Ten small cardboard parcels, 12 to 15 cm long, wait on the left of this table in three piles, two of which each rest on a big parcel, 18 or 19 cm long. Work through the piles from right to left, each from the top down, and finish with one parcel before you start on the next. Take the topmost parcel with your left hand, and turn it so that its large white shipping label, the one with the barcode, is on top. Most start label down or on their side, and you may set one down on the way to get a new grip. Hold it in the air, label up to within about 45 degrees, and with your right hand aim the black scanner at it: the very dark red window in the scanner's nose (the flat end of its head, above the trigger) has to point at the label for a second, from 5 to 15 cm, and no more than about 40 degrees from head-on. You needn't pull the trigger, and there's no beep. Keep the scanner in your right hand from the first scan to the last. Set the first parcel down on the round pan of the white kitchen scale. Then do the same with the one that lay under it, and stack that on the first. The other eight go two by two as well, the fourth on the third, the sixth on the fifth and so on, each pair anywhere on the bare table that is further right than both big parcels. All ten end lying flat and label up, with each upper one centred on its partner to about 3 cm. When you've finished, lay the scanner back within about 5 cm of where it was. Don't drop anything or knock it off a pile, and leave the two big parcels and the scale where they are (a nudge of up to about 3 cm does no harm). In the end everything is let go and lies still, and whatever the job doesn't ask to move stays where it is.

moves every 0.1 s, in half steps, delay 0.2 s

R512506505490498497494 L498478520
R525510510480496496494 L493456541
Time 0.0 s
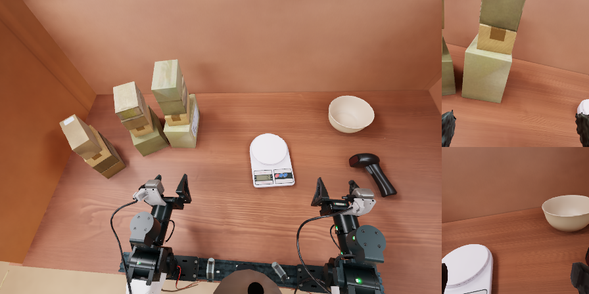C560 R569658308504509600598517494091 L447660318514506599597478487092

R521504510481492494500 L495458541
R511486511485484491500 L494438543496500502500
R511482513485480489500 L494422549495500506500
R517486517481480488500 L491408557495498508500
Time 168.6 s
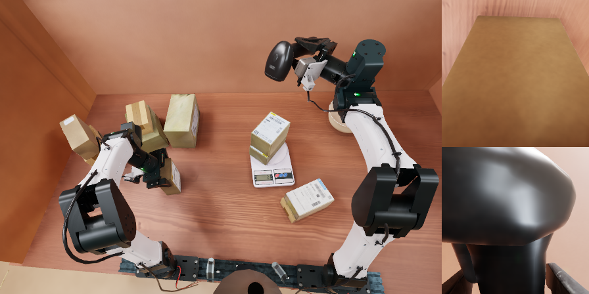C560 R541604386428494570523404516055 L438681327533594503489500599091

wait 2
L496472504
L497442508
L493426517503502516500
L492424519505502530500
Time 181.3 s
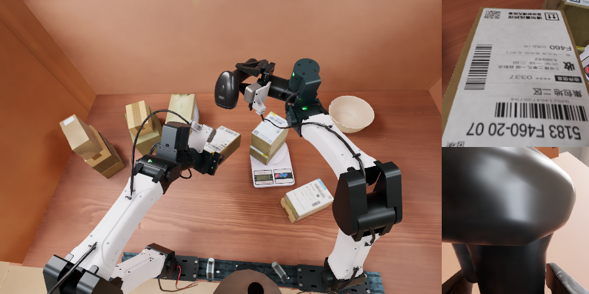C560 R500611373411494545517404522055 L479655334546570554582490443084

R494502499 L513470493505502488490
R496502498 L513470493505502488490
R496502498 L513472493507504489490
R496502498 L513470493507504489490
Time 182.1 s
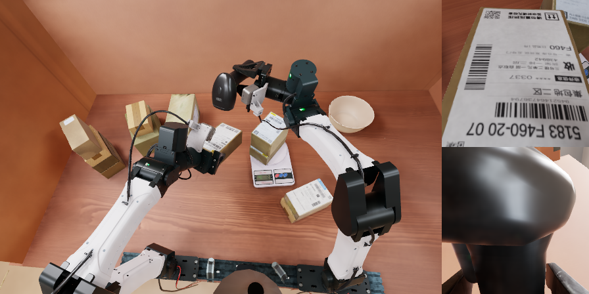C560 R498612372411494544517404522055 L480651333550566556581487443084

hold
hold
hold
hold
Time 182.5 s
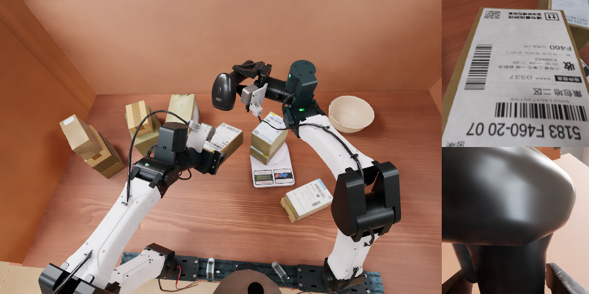C560 R498612372411494545517404522055 L481650334551565557581487442084

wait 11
R523492510 L500518524506492499490
R546488522 L498536548512482499490
R546486522 L494552545506480501490
R561480531502504500490 L488584543495478506490
R565480533500510500490 L490592551496476504490
R569484536498514500490 L489594559500474504490
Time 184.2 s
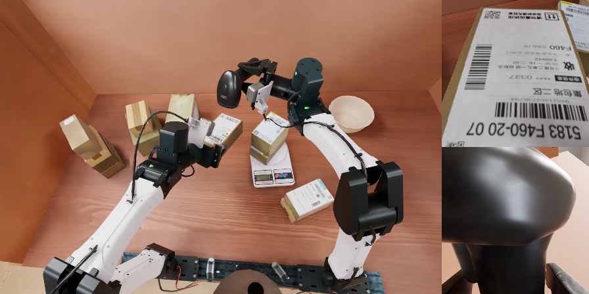C560 R504610374412494547517404521055 L481652341548557566584490447084

R555486529500510502490 L487584537497478506490
R550478524502510502490 L491582537495482506490
R550476522502512502490 L500578548499482506490
R558472523502514502490 L503586560501482506490
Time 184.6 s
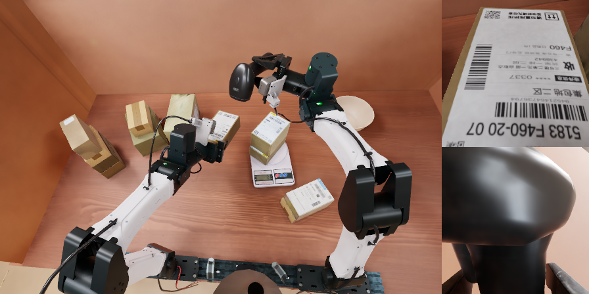C560 R513610378415495553519404521055 L481661352542552574589492455084

R550472520502512502490 L499582536495486508490
R548468518504512502490 L499580536495486508490
R544464516506512501490 L506574546499488508490
R548462518506512501490 L509582559499488508490
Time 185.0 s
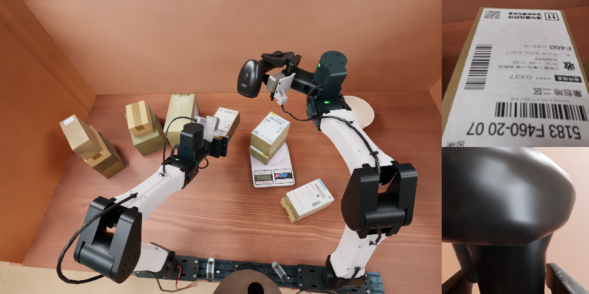C560 R519610381418496557520404521055 L483668360538550578591494460084

R541464515506510501490 L506564546497490506490
R529466510506508501490 L506548552503492506490
R519472506504506502490 L511542561508494505490
R514472505 L512554569509494507490
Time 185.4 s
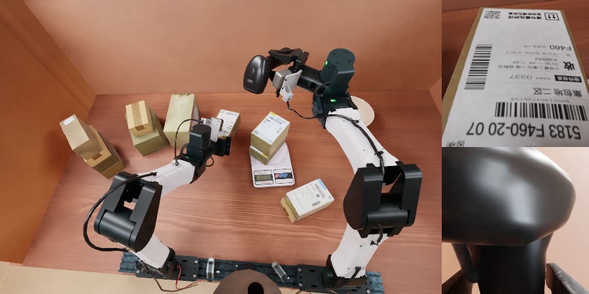C560 R524609382420495560521404520055 L485679369534550580593496463084

R512472503 L504558548503496508490
R512472503 L498560528501496508490
R512472503 L496552518503498508490
R512474503 L495552514501498508490
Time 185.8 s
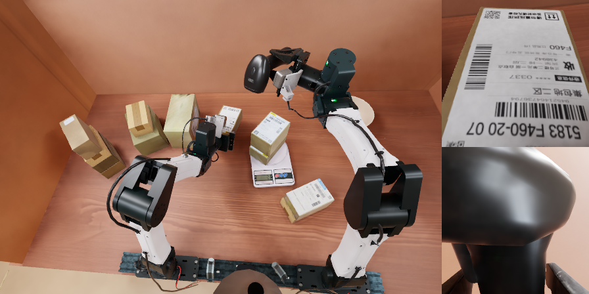C560 R524609383421495561521404520055 L486686375533548581593497464084

R510480501 L495554508499498508490
R504490500 L495548506499498508490
R500496500 L492544505499496508490
L492544503497496508490
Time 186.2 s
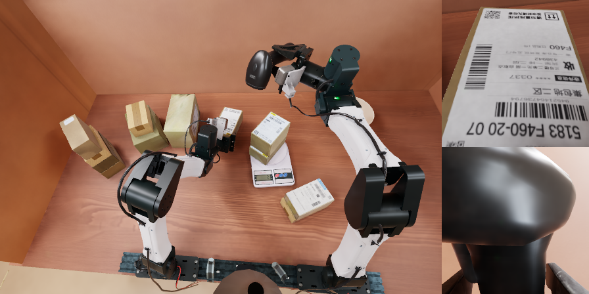C560 R526606383421494562521404518055 L487690377533546582593498463084

L490544503497496508490
L490544503497498506490
L490544501499498506490
L492540499497498506490
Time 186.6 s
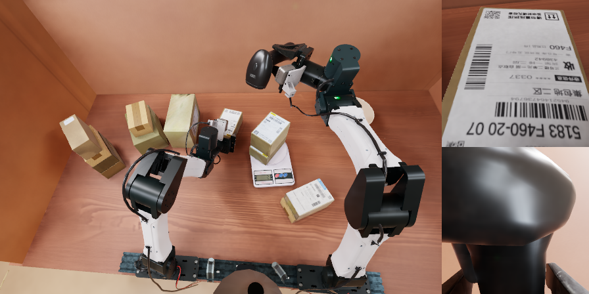C560 R526606383421494562522404518055 L487693377533546582593498464084

L494538497495498508490
L494534497495498508490
L492532497495498508490
L490532497495498508490
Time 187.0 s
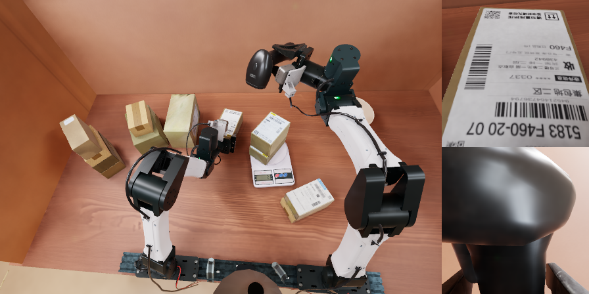C560 R526606383421494562522404518055 L487694377533546583593499464084

L490532497495498508490
L492528497497498506490
L494516499
L496506498
hold
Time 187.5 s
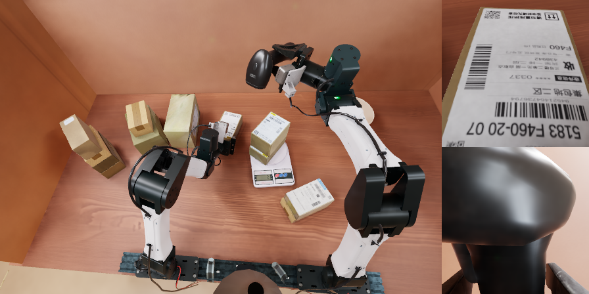C560 R526606383421494562522404518055 L486698377531548582593501464084

hold
hold
L500500498500500500514
L500500498500500500509
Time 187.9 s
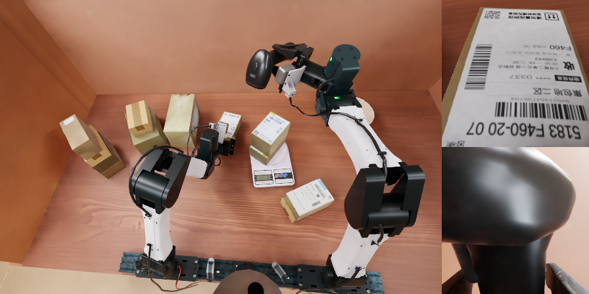C560 R526606383421494562522404518055 L486698377531548582594501465084

L500502498500500500507
L500504498
L500504498
L500504498
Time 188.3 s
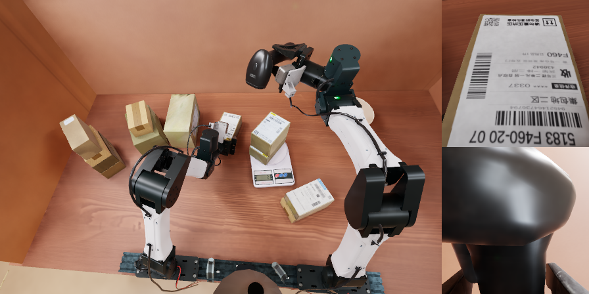C560 R526606383422494562522404518055 L486697377531547583594501465092

L498472498
L500440498
L502388502
L507336515514500495500
L510356523517500492500
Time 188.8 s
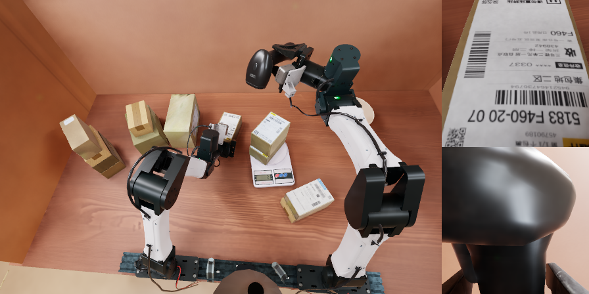C560 R526606383422494562522404518055 L485697374529555578594501465092

L489362517517488492500
L464380503510476495500
L444386499512472495500
L432382506517472490500
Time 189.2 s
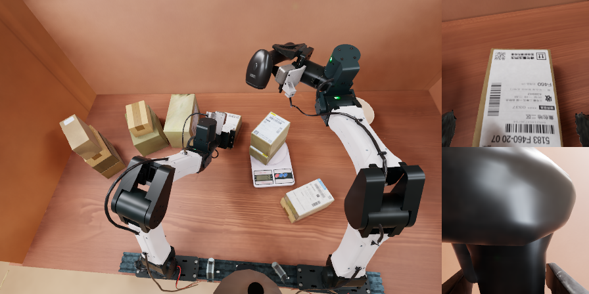C560 R526606383422494562522404518055 L483681374526554580595503468092

L426400502515474491500
L413428497509474493500
L411446492508476495500
L410462486506480496500
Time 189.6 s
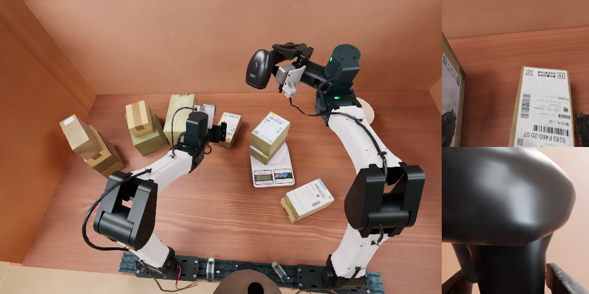C560 R526606383422494562522404518055 L473666375517547587598503480092

L408472482504480496500
L410476480504482496500
L416476479506484496500
L416478479506486496500
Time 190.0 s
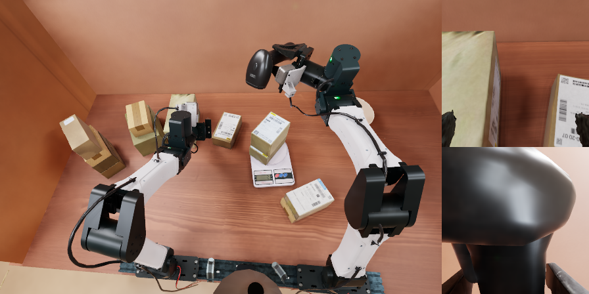C560 R526606383422494562522404518055 L458662373506545589600503492092

L416480479506486497500
L420480481508488497500
L422480481510488497500
L422482479508488499500
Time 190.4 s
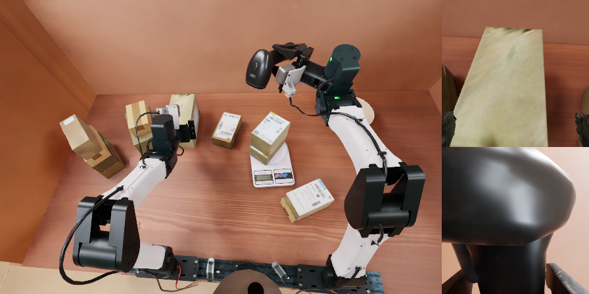C560 R526606383422494562522404518055 L441661371495544590600502504092

L424484478508488499500
L424482478508486499500
L424480476510486499500
L430482478510486499500
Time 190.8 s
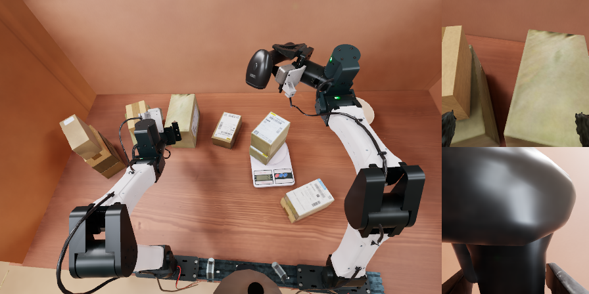C560 R526606383422494562522404518055 L428661368487541590599502514092

L452482482508492499500
L463484485506494497500
L467480487506494499500
L467478487508492499500
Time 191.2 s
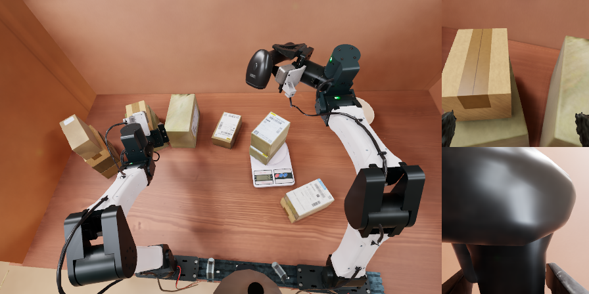C560 R526606383422494562522404518055 L417660366478539590597502523092

L471480488508494499500
L475482488506494499500
L477484490506494499500
L481482490506496499500
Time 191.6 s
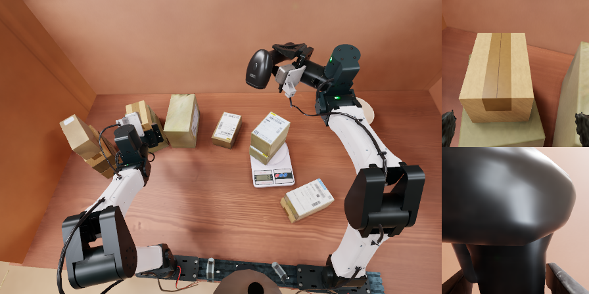C560 R526606383422494562522404518055 L412659365475537589596501527092

L481482490506496497500
L481484490506496497500
L483482491506496497500
L489484493506496497500
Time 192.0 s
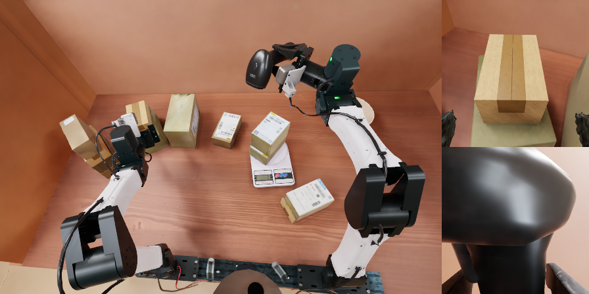C560 R526606383422494562522404518055 L409658364472537589596501530092

L495484492506498499500
L497484494506500497500
L497486494
L497486494
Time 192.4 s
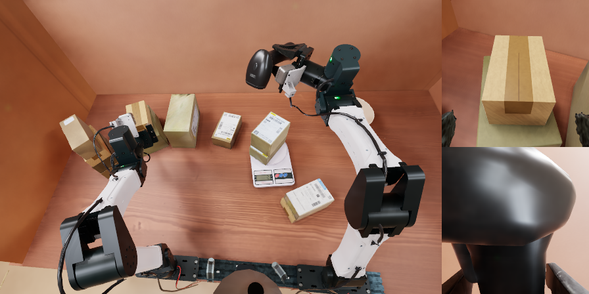C560 R526606383422494562522404518055 L408658364471536589595501530092

L497486494
L500488496
L502494498
hold
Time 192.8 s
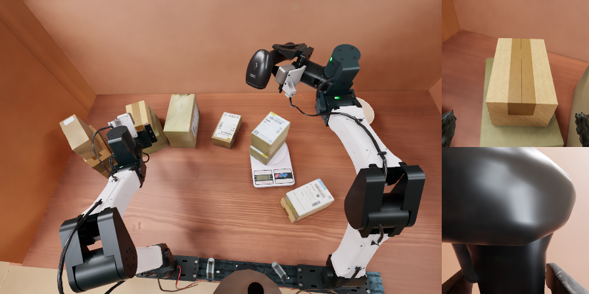C560 R526606383422494562522404518055 L408656363471535589595501531092

hold
hold
hold
hold
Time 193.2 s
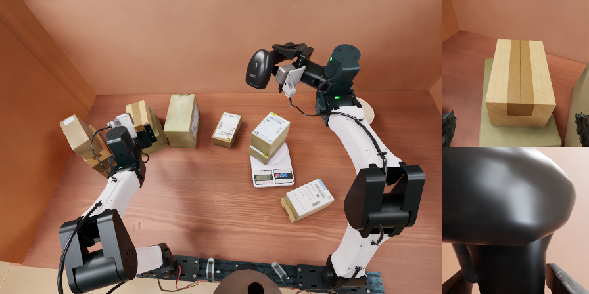C560 R526606383422494562522404518055 L408656363472535589595500530092

L492500529
L485500558
L484500568
L480500576502500502500
L482498576
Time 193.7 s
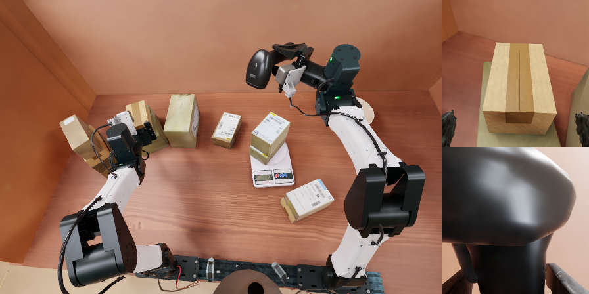C560 R526606383422494562522404518055 L407657369472536589595500530092

L482500572
L485510559
L488512551502500502500
L490514545
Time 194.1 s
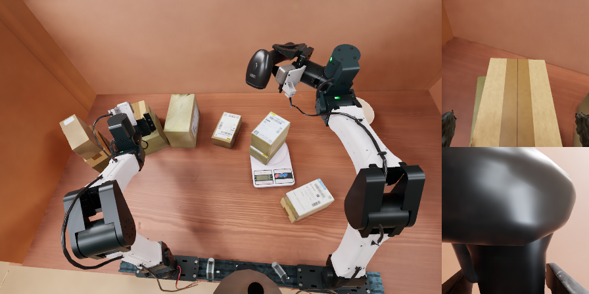C560 R526606383422494562522404518055 L404658379472534590595500530092

L491512537
L494512527
L496512520
L498514518
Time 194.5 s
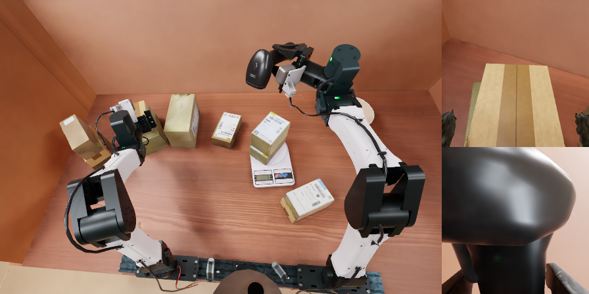C560 R526606383422494562522404518055 L403660382472533590595500530092

L497522516
L497530514
L499532512
L499530510
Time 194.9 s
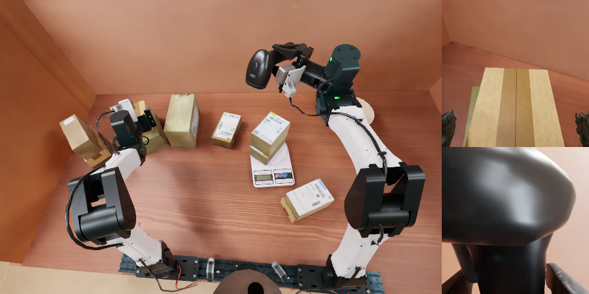C560 R526606383422494562522404518055 L403660383471531591595499530092

L499530506
L501528506
L501528506
L501528506
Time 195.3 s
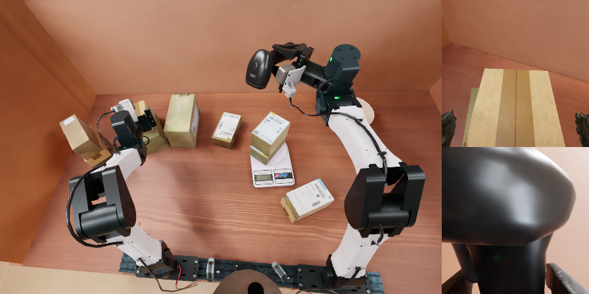C560 R526606383422494562522404518055 L403660383471531591595499530092

L501530506
L501522506
L500510504
hold
L500496504
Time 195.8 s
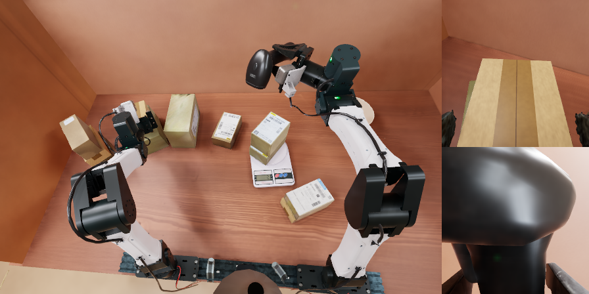C560 R526606383422494562522404518055 L403664384472534590595500530092

L500496502
L500496504
L500496504
L500496502
L500494502
L500494502
L500494502
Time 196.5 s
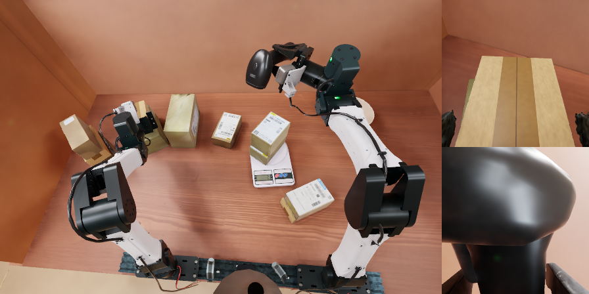C560 R526606383422494562522404518055 L403665384472534590595500530092

L500494502
L500494502
L500496502
hold
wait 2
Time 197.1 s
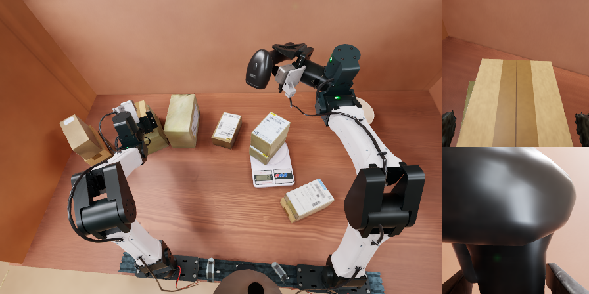C560 R526606383422494562522404518055 L403664384472533590595500530092

hold
L498530498
L498560498
L499574492
L503576484488500499500
L505550484490500499500
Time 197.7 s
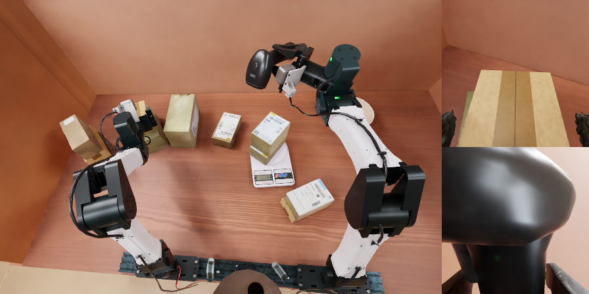C560 R526606383422494562522404518055 L402668386471530591595499530092

L505528486
L503526486494500501500
L503528486494500501500
L503528484492500499500
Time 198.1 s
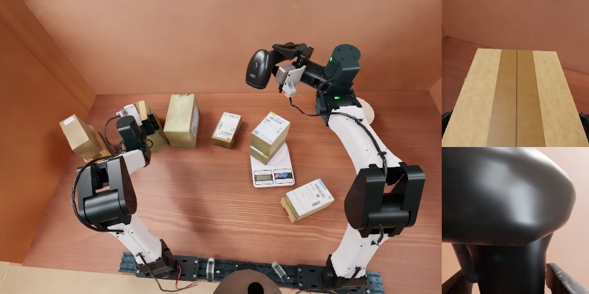C560 R526606383422494562522404518055 L402669386471530591595499530092

L503524488494500499500
L501514494
L500508496498500500466
L500504498498500500466
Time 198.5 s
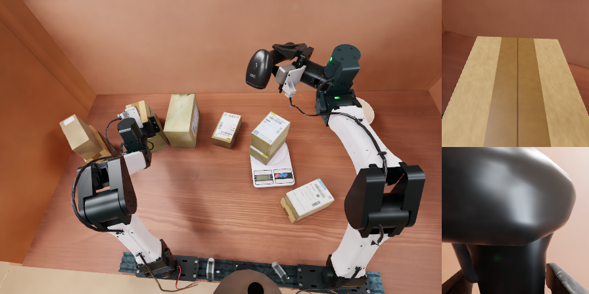C560 R526606383422494562522404518055 L403672384472532590595500530084

L500504500498500500482
L500502500500500500482
L500502500500500500482
L500466500506500501490
L500430500512500503490
L502414498506492496490
L504398496499486486490
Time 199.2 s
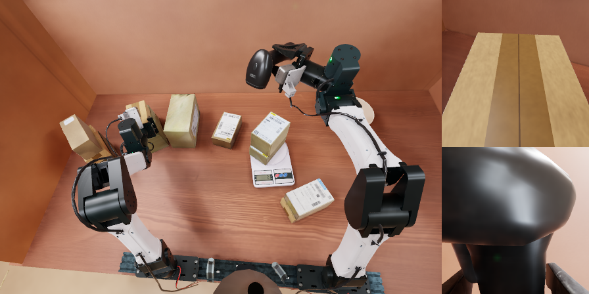C560 R526606383422494562522404518055 L403672383472534590595500530076

L501390492496476478490
L509388491498472472490
L515386483501468470490
L518384478503464470490
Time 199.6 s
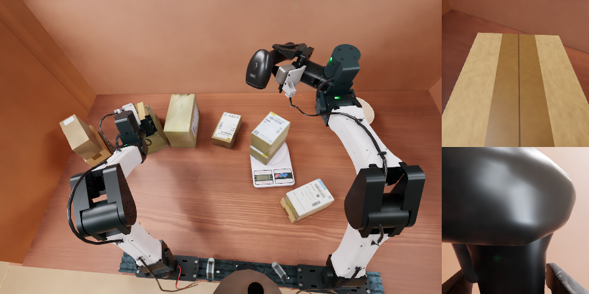C560 R526606383422494562522404518055 L404668379469551580593498538076

L522384472505462469490
L523382468505460469490
L523384464507460469490
L525384462509458469490
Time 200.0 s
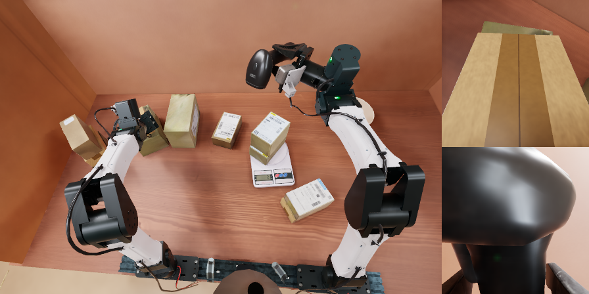C560 R526606383422494562522404518055 L409664371467570563584492553076

L527392460511458469490
L528402457509458469490
L530414457507458469490
L532424457507458469490
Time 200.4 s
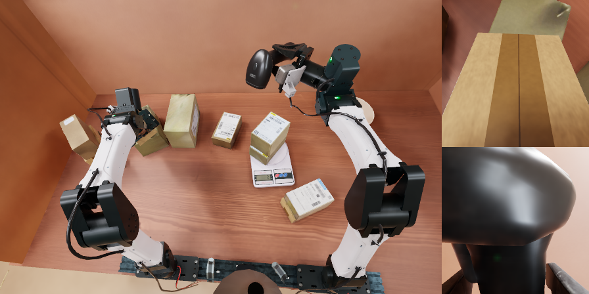C560 R526606383422494562522404518055 L414658361468583547571488569076

L537438461507458467490
L541452460505460465490
L545464464505460463490
L549474468503460464490
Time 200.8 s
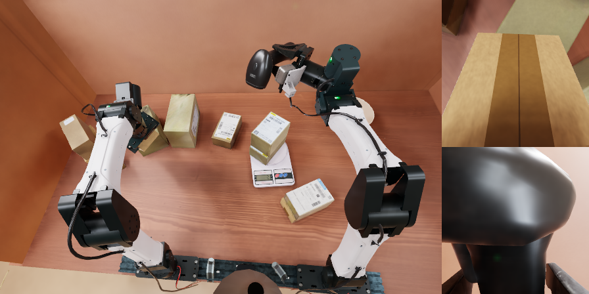C560 R526606383422494562522404518055 L419655350473591531555488583076

L554486471501460462490
L558496473499460462490
L560508477499462460490
L564522476494462458490
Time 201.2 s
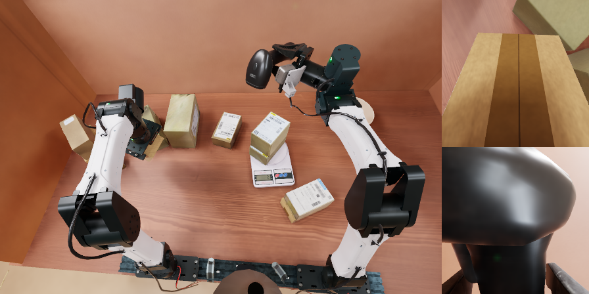C560 R526606383422494562522404518055 L427657342486597519534486593076

L566538470488462457490
L570544470486462455490
L568550474484462455490
L567554480486464455490
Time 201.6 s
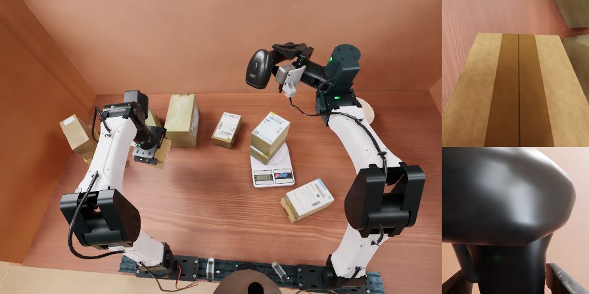C560 R526606383422494562522404518055 L435665337503599510515490598076

L557558487486464453490
L549556490484466455490
L538536495487474465490
L522528500494480474490
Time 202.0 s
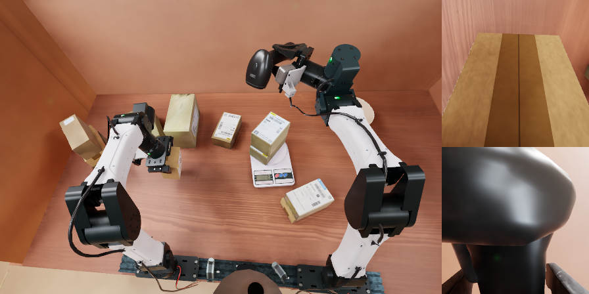C560 R526606383422494562522404518055 L443676334521598502499498600076

L512524505498484482490
L508524501499488486490
L508522499497490488490
L506516501499490490490
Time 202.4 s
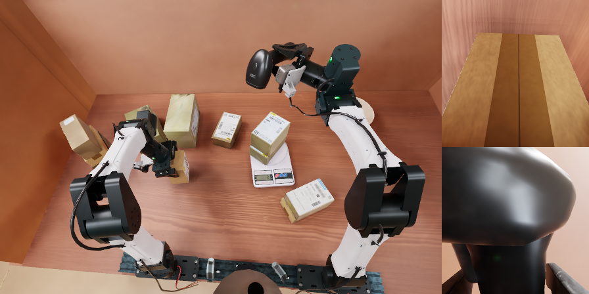C560 R526606383422494562522404518055 L445682334527596501495500600076

L504512504499490490490
L504510502499490492490
L504510504499490492490
L504512504499492492490
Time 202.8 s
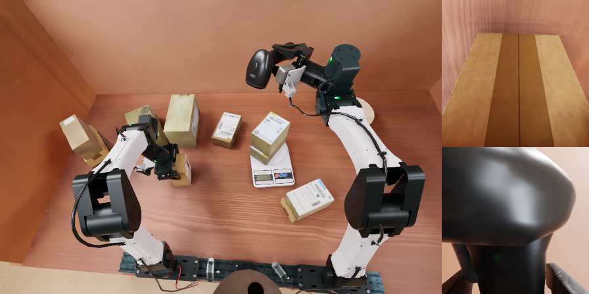C560 R526606383422494562522404518055 L445685334529596501493501600076

L502508504499492492490
L502502502499492494490
L502498502499492494490
L502498502500494496490
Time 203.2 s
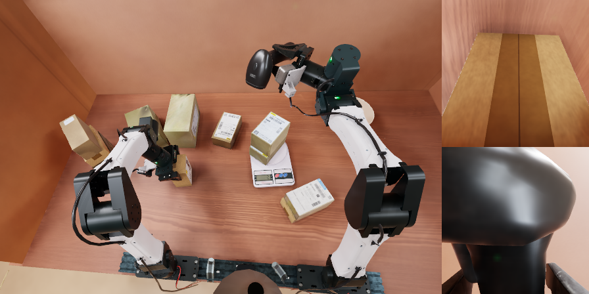C560 R526606383422494562522404518055 L445686334530595501492501600076

L502498502500494496490
L502498502500494496490
L502498502500494496517
L502498502500496496517
L500498502500498498513
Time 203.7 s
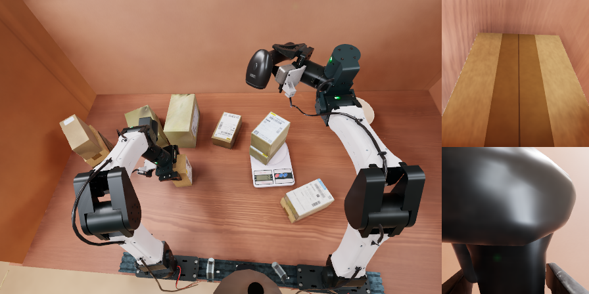C560 R526606383422494562522404518055 L445686334532595502490501600085

hold
hold
hold
L498472504
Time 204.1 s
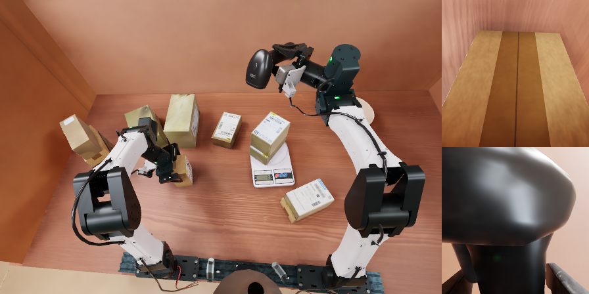C560 R526606383422494562522404518055 L445686334533595502490502599092

L499444508
L497424514503500514500
L498420520506500528500
L497422512505500540500
L499418508506502548500
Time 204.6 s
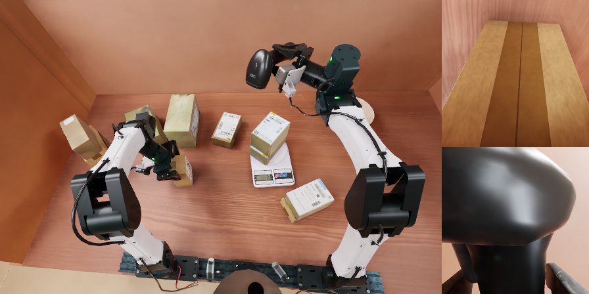C560 R526606383422494562522404518055 L445679334530595499488505599092

L495414508508500551500
L489412509509500553500
L485434509515544539500
L485458511516588525500
